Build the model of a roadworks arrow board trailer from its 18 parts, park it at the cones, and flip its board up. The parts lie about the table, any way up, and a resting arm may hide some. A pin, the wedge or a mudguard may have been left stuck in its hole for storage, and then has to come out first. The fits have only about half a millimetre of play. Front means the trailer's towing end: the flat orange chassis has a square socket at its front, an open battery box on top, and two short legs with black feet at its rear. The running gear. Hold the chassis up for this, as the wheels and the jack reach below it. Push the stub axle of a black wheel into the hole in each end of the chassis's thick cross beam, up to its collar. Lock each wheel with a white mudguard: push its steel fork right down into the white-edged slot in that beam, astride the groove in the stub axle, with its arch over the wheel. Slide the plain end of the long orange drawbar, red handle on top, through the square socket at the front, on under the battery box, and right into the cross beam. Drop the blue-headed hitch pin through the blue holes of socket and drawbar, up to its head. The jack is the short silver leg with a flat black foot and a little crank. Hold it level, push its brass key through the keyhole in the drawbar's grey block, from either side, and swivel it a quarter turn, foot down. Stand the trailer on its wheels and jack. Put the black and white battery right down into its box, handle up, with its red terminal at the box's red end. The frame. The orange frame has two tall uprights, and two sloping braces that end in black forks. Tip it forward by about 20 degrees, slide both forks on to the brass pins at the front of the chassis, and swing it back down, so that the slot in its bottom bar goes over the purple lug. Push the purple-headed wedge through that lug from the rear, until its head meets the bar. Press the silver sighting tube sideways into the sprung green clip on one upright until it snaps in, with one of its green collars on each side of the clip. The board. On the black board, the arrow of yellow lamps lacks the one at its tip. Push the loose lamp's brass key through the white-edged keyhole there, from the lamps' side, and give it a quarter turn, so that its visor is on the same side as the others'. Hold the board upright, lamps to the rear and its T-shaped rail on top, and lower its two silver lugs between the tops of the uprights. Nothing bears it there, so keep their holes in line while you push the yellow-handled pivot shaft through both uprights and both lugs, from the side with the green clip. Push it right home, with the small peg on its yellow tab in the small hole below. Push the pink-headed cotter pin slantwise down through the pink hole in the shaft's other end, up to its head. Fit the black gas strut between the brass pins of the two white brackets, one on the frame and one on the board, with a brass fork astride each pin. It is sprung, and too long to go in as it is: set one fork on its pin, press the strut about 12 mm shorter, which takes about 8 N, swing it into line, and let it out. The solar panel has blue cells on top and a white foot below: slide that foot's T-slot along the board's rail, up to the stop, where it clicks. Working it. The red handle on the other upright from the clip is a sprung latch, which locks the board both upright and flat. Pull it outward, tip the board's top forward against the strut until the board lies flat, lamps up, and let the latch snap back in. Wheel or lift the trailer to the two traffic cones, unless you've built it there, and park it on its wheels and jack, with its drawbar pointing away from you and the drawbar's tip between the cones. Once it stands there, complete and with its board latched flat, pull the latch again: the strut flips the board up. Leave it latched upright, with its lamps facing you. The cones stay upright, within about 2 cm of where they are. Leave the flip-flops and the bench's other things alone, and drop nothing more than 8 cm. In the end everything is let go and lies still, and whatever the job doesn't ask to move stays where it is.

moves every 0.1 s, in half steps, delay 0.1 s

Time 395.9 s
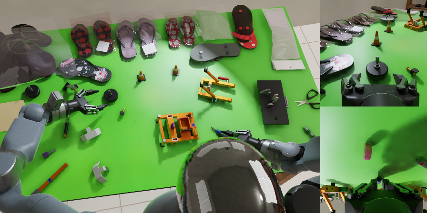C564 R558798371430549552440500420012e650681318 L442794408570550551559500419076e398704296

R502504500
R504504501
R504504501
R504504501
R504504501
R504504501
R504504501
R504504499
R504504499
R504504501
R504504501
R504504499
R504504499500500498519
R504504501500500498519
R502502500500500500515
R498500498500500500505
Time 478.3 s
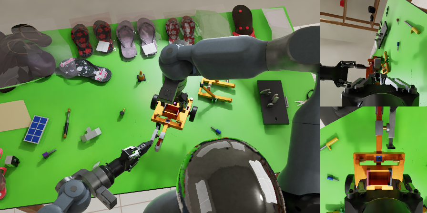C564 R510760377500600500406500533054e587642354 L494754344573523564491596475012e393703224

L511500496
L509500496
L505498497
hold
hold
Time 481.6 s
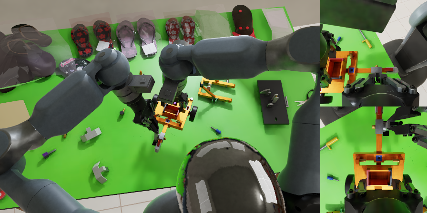C564 R510760377500600500406500533054e587642354 L498749350539587470468482407012e403686310

L500500510480498507490
L497500507495498503490
L499498504e502488502
Le502488502
hold
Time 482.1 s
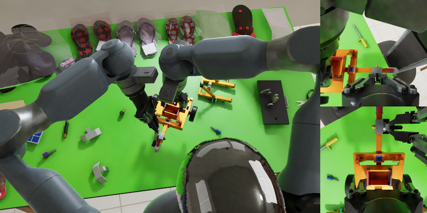C564 R510760377500600500406500533054e587642354 L498749351536585463469474409012e407676315

hold
hold
L502500502500500500519
L500500502500500500519
L500500502500500500515
hold
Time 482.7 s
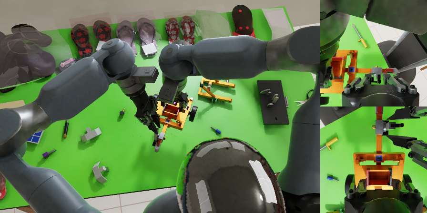C564 R510760377500600501406500533054e587642354 L498749351536585463469474409029e407676316

hold
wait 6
L498492502
L495484505
L492474509
L492468511e504450499
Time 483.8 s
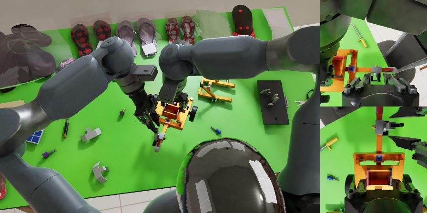C564 R510760377500600500406500533054e587642354 L497746352536585462469473409029e408673315

R494500499500484500490 L490466512e504444499
R488502500502470498490 L485468516
R482504501506466499490 L481464517504500501500
R480504500506464499490e491512506 L474462520506504499500e504440489
R480504496506464499490e495514507 L463482515516512499500e491446474
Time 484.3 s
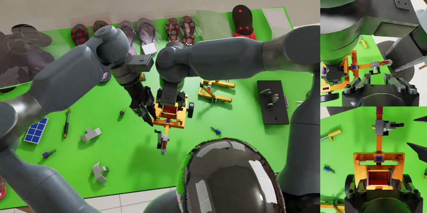C564 R508760377501600504400500509054e585642355 L493737355536586463466475409029e407663313

R479508492506464501490 L455508510529518499500
R479508492506462501490 L456524496529522499500
R479510492506464501490 L459526492527524499500e468486453
R479512492506464501490 L461532491527524497500e470484452
R481514490506464501490e501520508 L459536492527524497500
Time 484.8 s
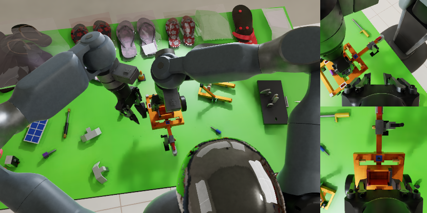C564 R503761377497599511403500475054e583644356 L481742357532593481449500414029e401658303

R483516491504464501490e506526509 L463540489527524499500
R481516490504464503490 L467542490527524499500
R479516492505464505490 L470546486525526497500
R481516490505464505490 L470548486525526497500
R484518489503464505490 L474546485525526498500
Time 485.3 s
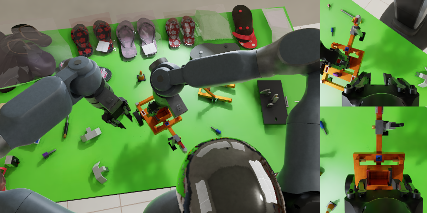C564 R498765376491599515417501443054e584649357 L471753357531595498431521431029e392661290

R483520491503464505490 L479544484525526498500
R481520490503466505490 L483544485525526498500
R482522488503466505490 L483544485523524498500
R480524488503464507490 L487538483523524498500
R482528488503464507490e494502501 L486536485525526498500
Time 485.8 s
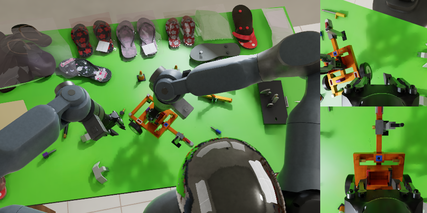C564 R494771375482597514441501419054e585653358 L465763356532594514417535456029e387668277

R485548491501478504490e477500504 L491530484522524500500
R493564495500490500490 L493526482518520499500
R496560501 L498518487514516499500
R498532500 L492520486516518501500
R494508499e482486499 L490520486524524502500
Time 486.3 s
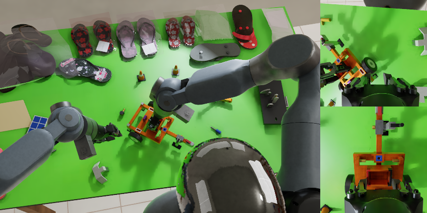C564 R493782373480597512450500413054e582657359 L461769354535590526411541481029e384673264

R494500501e482476497 L490520480524524500500
R498498502 L492516476522526500500
R497498504 L490512478522526504500
L490510478522526504500
R496498501 L488508475522528504500
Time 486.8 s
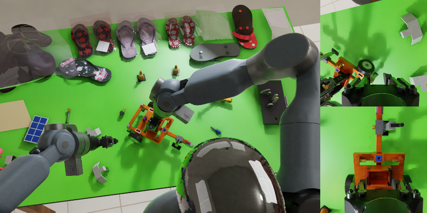C564 R492782373479597512451500413054e579655359 L458772351540584537408538513029e384676250

R496498501e491486496 L482508474522526504500
R496498501e489484496 L483506472520528504500
L481506470517528505500
L476506473517528507500
L475506471517530507500
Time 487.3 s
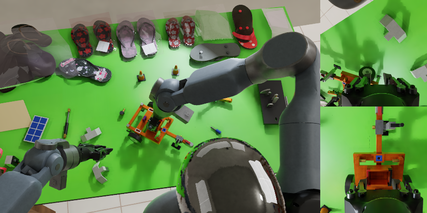C564 R492782373479597512451500413054e578653359 L453774344546579540415527545029e385677238

L473508471515530507500
L471510468513530506500
L469512468513532506500
L467514469513532506500
L467518471513532506500
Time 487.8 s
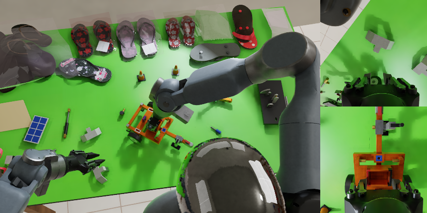C564 R492782373479597512450500413054e578653359 L446776336553577536432514572029e387678231

L467520471513530506500
L477514481506516503500
L483514483504514501500e499490508
Re494492497 L487516481510522502500e496488509
Re494490497 L481520480507520503500
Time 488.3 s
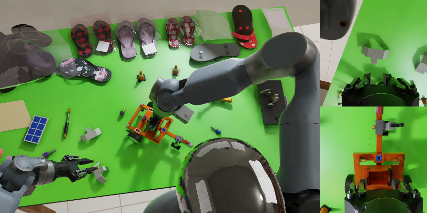C564 R492782373479597512450500413054e578653359 L441780331558576531449504586029e387677230

L488512488504510501500
L496510497502504500500
L503514496502506500500
L505514497502506500500
L502514498
